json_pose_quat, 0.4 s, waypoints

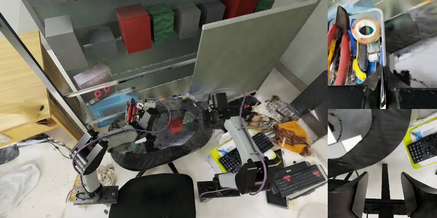R 274 -287 558, 40 2 -92, 5 -100 0, 56. L 398 65 504, 89 5 -45, -5 -98 -21, 3. Camera -150 -11 1383, 56 -4 -83, -5 -100 1
{"right": {"position": [0.274, -0.287, 0.558], "rotation": [0.006, -0.978, -0.023, -0.206], "gripper": 0.056}, "left": {"position": [0.398, 0.065, 0.504], "rotation": [0.078, -0.849, 0.074, -0.518], "gripper": 0.003}}

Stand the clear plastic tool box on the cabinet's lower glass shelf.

{"right": {"rotation": [0.006, -0.979, -0.023, -0.205], "gripper": 0.055}, "left": {"position": [0.460, 0.085, 0.484], "rotation": [0.066, -0.856, 0.076, -0.507], "gripper": 0.000}}
